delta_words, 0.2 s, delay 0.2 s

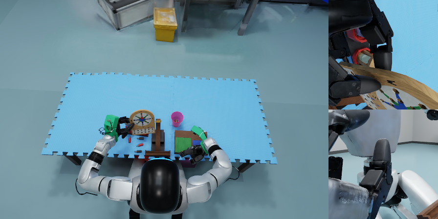R 114 951 334, -69 -56 -45, -65 76 5, 28, tips 6 68 126, 3 105 119, -42 46 51. L -136 911 472, 97 4 25, 25 -28 -93, 8, tips -3 -82 125, -4 -97 120, -46 -48 60. Camera 1105, 2 85 52, 100 -2 0

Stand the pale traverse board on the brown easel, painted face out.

R right 0 open 7t500500500i500499500 L right 45 down 33 near 12 tipnear 8 cw 5 tipright 1 close 8i500500500
